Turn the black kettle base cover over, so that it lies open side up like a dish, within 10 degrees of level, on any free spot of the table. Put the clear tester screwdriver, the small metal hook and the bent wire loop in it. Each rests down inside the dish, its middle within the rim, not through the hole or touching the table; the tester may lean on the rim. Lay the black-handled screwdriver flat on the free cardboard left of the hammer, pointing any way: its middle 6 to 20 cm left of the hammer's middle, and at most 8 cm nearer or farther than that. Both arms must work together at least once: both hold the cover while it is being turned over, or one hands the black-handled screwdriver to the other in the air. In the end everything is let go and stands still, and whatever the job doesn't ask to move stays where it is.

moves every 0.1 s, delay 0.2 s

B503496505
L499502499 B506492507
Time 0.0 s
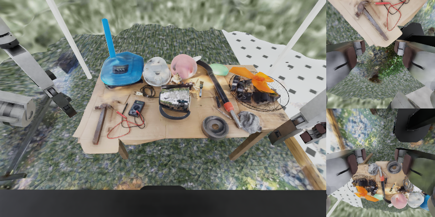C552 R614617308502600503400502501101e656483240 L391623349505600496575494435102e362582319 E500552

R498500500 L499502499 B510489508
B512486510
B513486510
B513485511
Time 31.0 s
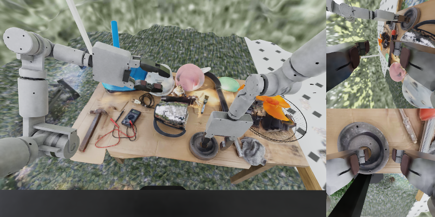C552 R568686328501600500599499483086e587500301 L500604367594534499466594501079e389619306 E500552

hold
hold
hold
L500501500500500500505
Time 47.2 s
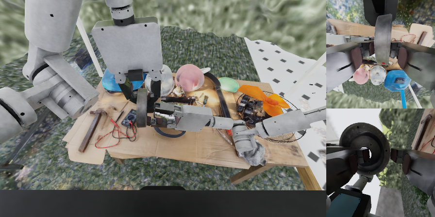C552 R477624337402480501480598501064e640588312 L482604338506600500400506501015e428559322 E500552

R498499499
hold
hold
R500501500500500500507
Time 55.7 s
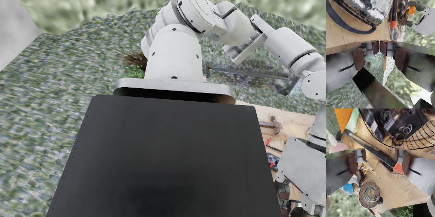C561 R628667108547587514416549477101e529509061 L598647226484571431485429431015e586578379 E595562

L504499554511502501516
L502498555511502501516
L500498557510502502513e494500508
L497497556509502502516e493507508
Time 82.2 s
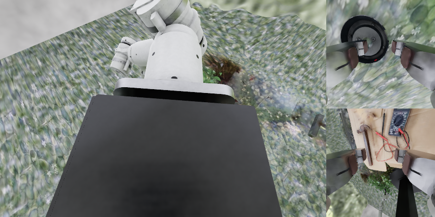C562 R625590145535591524425542449101e507467117 L467795427500600501481501402088e461611390 E595562

L501503500
hold
L500502500
L500503500
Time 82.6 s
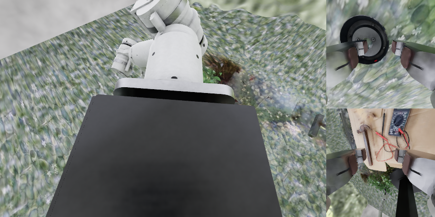C562 R625590145535591524425542449101e507467117 L467796427500600501481501402088e461613390 E595562

L501503500
L501503500
L500503500
L500503499
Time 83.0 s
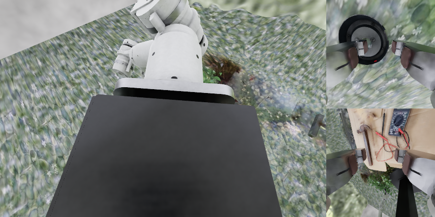C562 R625590145535591524425542449101e507467117 L467797427500600501481501402088e462613390 E595562

L501502499
L500502500
L500503500
L500503500
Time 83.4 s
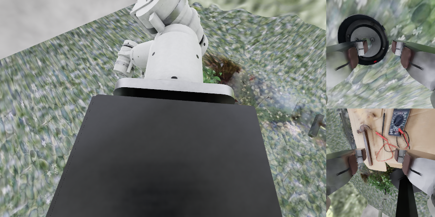C562 R625590145535591524425542449101e507467117 L467798427500600501481501402088e463614389 E595562

L501503500
L501503500
L501503500
L500503500
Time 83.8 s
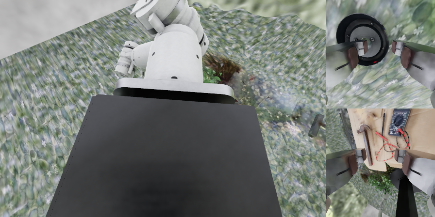C562 R625590145535591524425542449101e507467117 L467799427500600501481501402088e464616389 E595562

L500503500
L500503500
L500503500
L501503500
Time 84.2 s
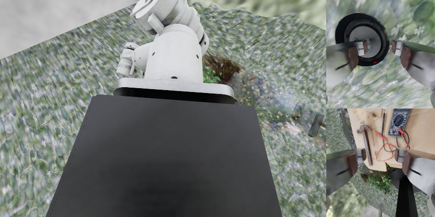C562 R625590145535591524425542449101e507467117 L467800427500600501481501402088e465617388 E595562

L501503500
L500503500
L500502500
L501502500
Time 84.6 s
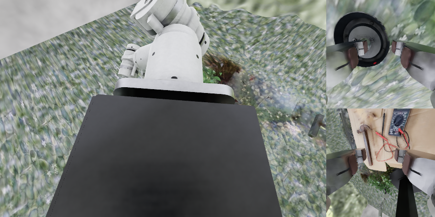C562 R625590145535591524425542449101e507467117 L467801427500600501481501402088e466618388 E595562

L500503500
L500503500
L501503500
L501503500
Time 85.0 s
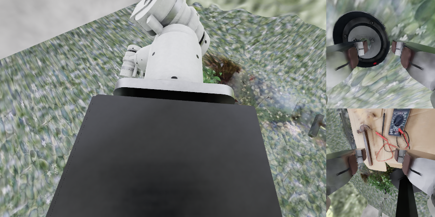C562 R625590145535591524425542449101e507467117 L467801427500600501481501402088e467619387 E595562

L501503500
hold
hold
hold
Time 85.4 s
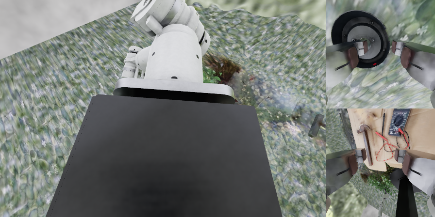C562 R625590145535591524425542449101e507467117 L467802427500600501481501402088e468620387 E595562

hold
L500500500500500500491
L500500500500500500491
L500501501500500500486
L500501501500500500487
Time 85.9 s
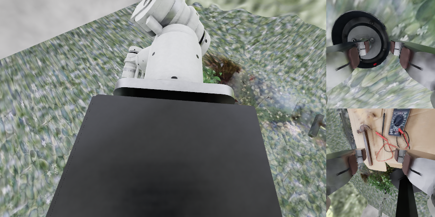C562 R625590145535591524425542449101e507467117 L467802427500600501481501402077e469620387 E595562

L500500501
L501499501500500500507
L500499501
L499499501
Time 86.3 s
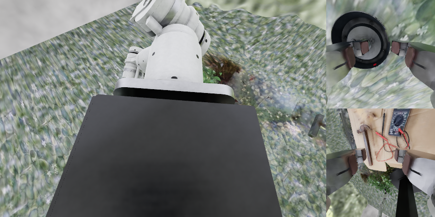C562 R625590145535591524425542449101e507467117 L467802427500600501482501402063e468620387 E595562

L499490502500500500507
L498481502
L494478502
L494478501
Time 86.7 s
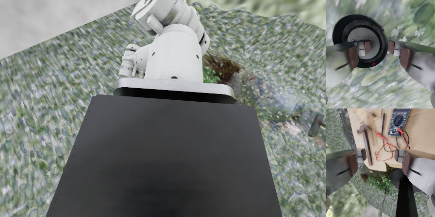C562 R625590144535591524425542449101e507467117 L467798427501600500483501402063e464615389 E595562

L495477502
L496478502
L496483502
L496487502
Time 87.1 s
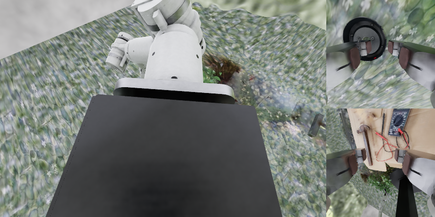C562 R625590145535591524425542449101e507467117 L466790427500600500482500402061e457606392 E595562

L497493501
L498498501
hold
hold
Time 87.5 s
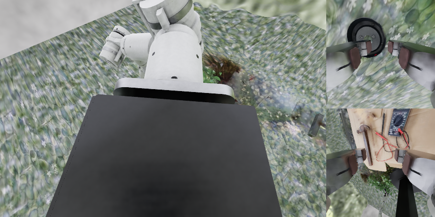C562 R625590145535591524425542449101e507467117 L465785428500600500482500402061e454601394 E595562

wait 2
L502505501500500500510
L503509501500500500510
L504513501500500500514
L505516501500500500515
L505517501500500500510
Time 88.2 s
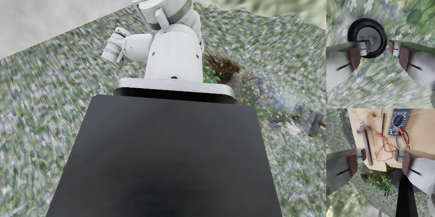C562 R625590145535591524425542449101e507467117 L466788429500600501481501402080e456604393 E595562

L505516501500500500512
L503514500
L502513500
L501512500
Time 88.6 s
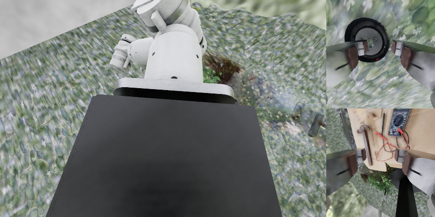C562 R625590145535591524425542449101e507467117 L467793430500600501481501402086e461610392 E595562

L502511500500499500505
L502506499
L502502499
hold
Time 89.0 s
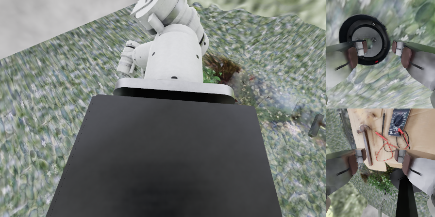C562 R625590145535591524425542449101e507467117 L468798429500600501481501402089e465615390 E595562

hold
L500500500500500500505
hold
hold
